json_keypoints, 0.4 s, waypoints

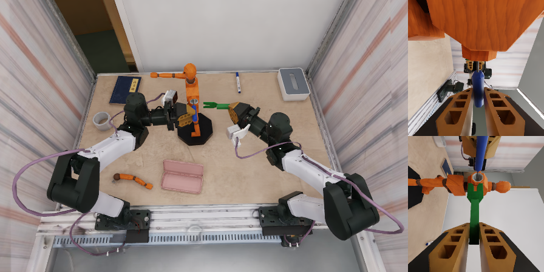R 317 -103 274, 68 73 2, -2 -1 100, 14. L 289 35 283, 8 -100 -1, 6 0 100, 15. Camera -171 4 939, 50 -1 -87, -2 -100 0
{"right": {"points": [235.4, -190.2, 271.6, 317.7, -102.5, 257.1, 317.0, -102.8, 290.8]}, "left": {"points": [279.3, 154.7, 283.7, 289.9, 35.0, 300.3, 287.7, 35.1, 265.4]}}

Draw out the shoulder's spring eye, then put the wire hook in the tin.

{"right": {"points": [240.5, -178.9, 277.1, 320.4, -89.1, 270.0, 319.9, -89.3, 290.0]}, "left": {"points": [248.7, 154.9, 281.1, 253.0, 35.0, 291.2, 252.2, 35.0, 271.2]}}
